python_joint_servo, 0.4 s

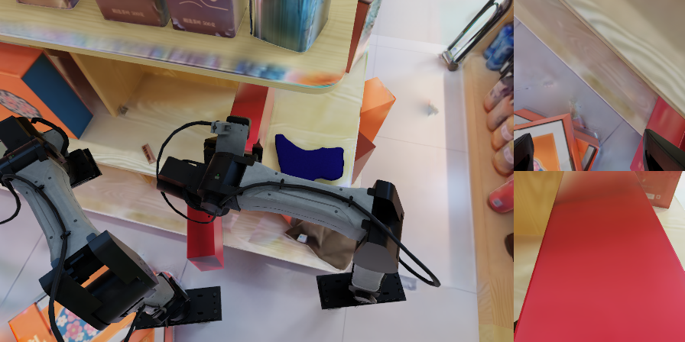R joints 67 102 98 -72 67 74, 285 35 540, 88 -28 -38, -30 -95 1, 68. L joints 36 84 78 -58 5 10, 291 424 452, 41 19 -89, 42 -91 0, 70. Camera -89 25 1103, 47 -3 -88, -10 -100 -2
right.servo_j([1.164, 1.774, 1.719, -1.263, 1.176, 1.290])
right.gripper.move(0.068)
left.servo_j([0.628, 1.460, 1.366, -1.010, 0.088, 0.174])
left.gripper.move(0.070)

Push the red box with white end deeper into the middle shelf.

right.servo_j([1.125, 1.822, 1.758, -1.290, 1.202, 1.322])
right.gripper.move(0.028)
